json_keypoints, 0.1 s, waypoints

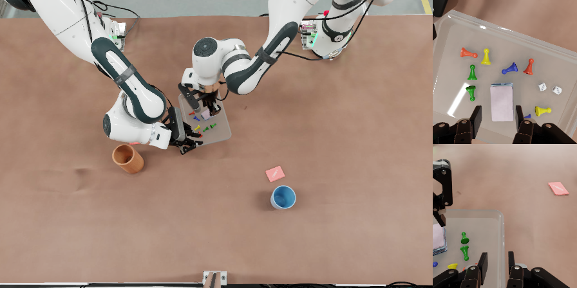R 488 -55 72, -14 73 -67, 97 23 5, 31. L 351 -17 61, 5 -2 -100, -84 -54 -3, 48. Camera 866 32 1037, -35 -2 -94, 0 100 -2
{"right": {"points": [505.1, -142.6, 152.7, 463.7, -61.1, 70.9, 513.0, -49.3, 73.5]}, "left": {"points": [345.6, -14.3, 180.8, 322.8, -35.4, 60.0, 379.7, 1.5, 61.9]}}

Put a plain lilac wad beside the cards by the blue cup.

{"right": {"points": [508.0, -140.9, 140.5, 466.1, -59.0, 59.5, 515.0, -47.1, 61.8]}, "left": {"points": [345.4, -15.6, 175.1, 321.8, -37.4, 54.5, 378.4, 1.0, 55.9]}}
